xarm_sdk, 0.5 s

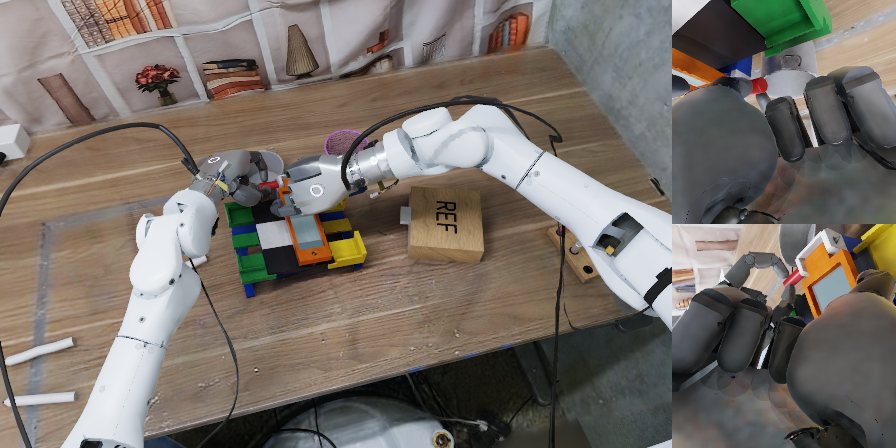R 611 -6 120, 68 13 -72, 6 -99 -13, 69, tips -43 -130 230, -38 -209 231, -10 -145 131, 11 -149 125, 27 -153 115. L 665 49 105, 14 -48 -87, 99 10 10, 9, tips -23 155 230, -25 173 231, -4 146 139, 19 148 135, 33 153 123. Camera 48 86 875, 53 -15 -83, -27 -96 0
right.set_servo_cartesian([611.1, -5.8, 119.6, -170.0, -42.8, -3.6])
right.set_gripper_position(628)
right.move_thumb(-42.7, -130.0, 230.3)
right.move_index(-38.3, -208.8, 230.7)
right.move_middle(-9.7, -144.7, 131.2)
right.move_ring(10.7, -148.9, 125.2)
right.move_little(27.3, -152.7, 114.7)
left.set_servo_cartesian([665.1, 49.4, 105.1, 173.2, 29.1, 92.2])
left.set_gripper_position(85)
left.move_thumb(-23.3, 155.4, 230.0)
left.move_index(-24.7, 173.0, 230.5)
left.move_middle(-3.8, 145.9, 139.3)
left.move_ring(18.6, 147.9, 135.2)
left.move_little(32.7, 152.7, 122.8)

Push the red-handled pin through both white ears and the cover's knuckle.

right.set_servo_cartesian([613.5, -3.5, 125.4, -169.2, -43.4, -4.2])
right.set_gripper_position(651)
right.move_little(27.2, -152.8, 114.6)
left.set_servo_cartesian([666.3, 48.8, 104.9, 173.7, 29.1, 92.1])
left.set_gripper_position(233)
left.move_thumb(-23.6, 154.8, 230.4)
left.move_index(-24.7, 173.0, 230.6)
